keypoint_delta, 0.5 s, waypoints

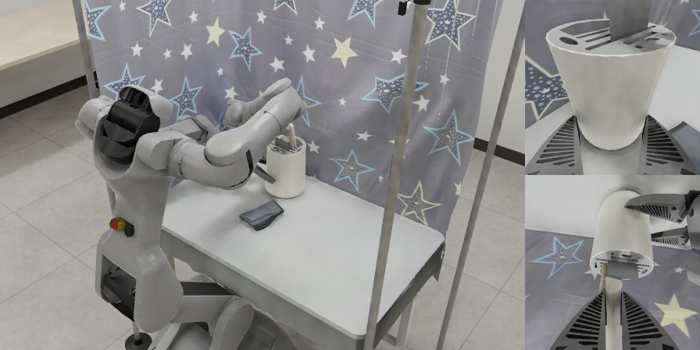R 77 1065 1831, 48 57 67, -84 8 54, 25. L 30 1264 1870, 78 62 7, 9 0 -100, 112. Camera 1345, 0 56 83, 100 0 0

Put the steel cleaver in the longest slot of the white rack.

R499525501495501503514501491 L500500500500500505500500496
